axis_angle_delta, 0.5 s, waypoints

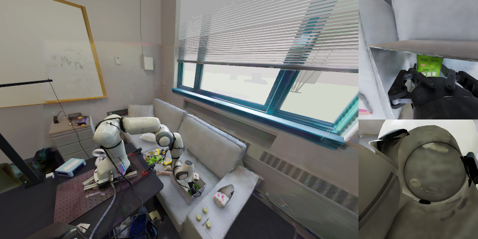R 447 -354 17, -1 -18 -98, 7 98 -18, 75. Camera -73 -677 1075, 62 64 -45, 74 -67 6

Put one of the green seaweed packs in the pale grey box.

position: 0.0 0.1 0.8; rotation: 0.62 0.29 -0.73 0.6; gripper: 8.2
